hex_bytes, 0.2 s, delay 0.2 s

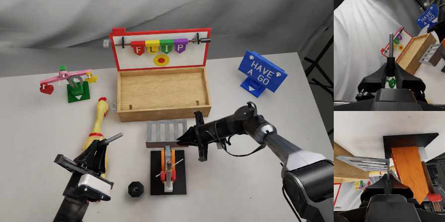R 48 789 266, -80 60 -9, 2 -12 -99, 4. L -172 628 196, 29 7 95, 58 78 -24, 18. Camera 899, 0 90 43, 100 0 0

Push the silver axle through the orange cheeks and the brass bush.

800800800800800800FFF80A8B283D80C84D9BAFFF
